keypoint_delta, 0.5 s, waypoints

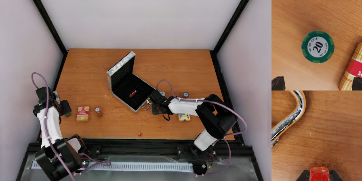R 134 914 430, -2 91 41, 100 -1 8, 14. L -411 817 373, -19 91 37, 88 -1 47, 58. Camera 934, -1 85 52, 100 1 0

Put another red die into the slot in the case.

R474422535500500496470500500 L500500500504500502496500498
